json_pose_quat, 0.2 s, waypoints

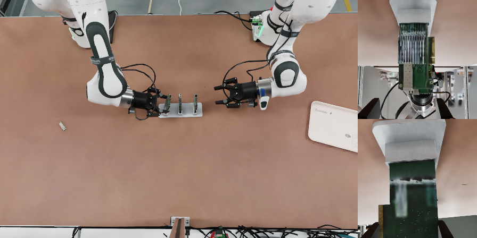R 462 -52 110, -5 87 -48, -100 -2 6, 66. L 443 173 166, 2 -96 -29, 100 2 0, 66. Camera 862 25 1042, -33 -2 -94, 0 100 -2
{"right": {"position": [0.462, -0.052, 0.110], "rotation": [0.335, -0.606, 0.613, 0.381], "gripper": 0.066}, "left": {"position": [0.443, 0.173, 0.166], "rotation": [0.425, 0.561, 0.574, -0.418], "gripper": 0.066}}

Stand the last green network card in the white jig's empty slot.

{"right": {"position": [0.456, -0.060, 0.105], "rotation": [0.355, -0.595, 0.607, 0.389], "gripper": 0.026}}
